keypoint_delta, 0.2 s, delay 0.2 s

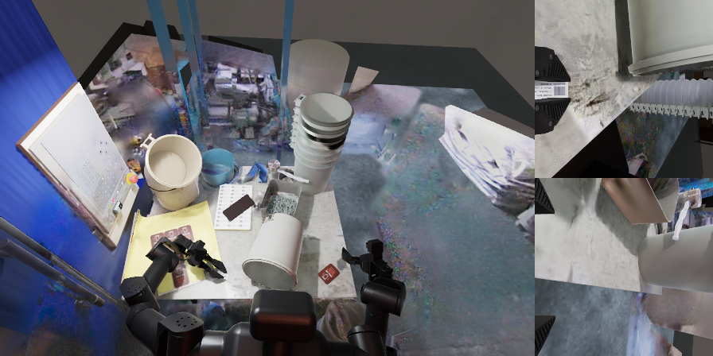R 412 1118 537, -18 60 78, 98 0 22, 108. L -180 1237 448, 76 56 -33, -40 1 -91, 19. Camera 1256, 2 77 64, 100 -2 0

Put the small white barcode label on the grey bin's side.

L499468499501502504498502496
